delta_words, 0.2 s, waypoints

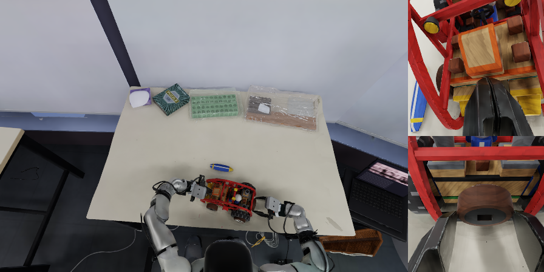R 226 975 180, -83 49 27, 30 -1 95, 51. L 25 959 239, 84 54 -3, -27 36 -89, 0. Camera 1021, 0 88 48, 100 0 0

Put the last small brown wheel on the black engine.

R left 1 down 2 near 1 tipaway 0 close 13 L right 0
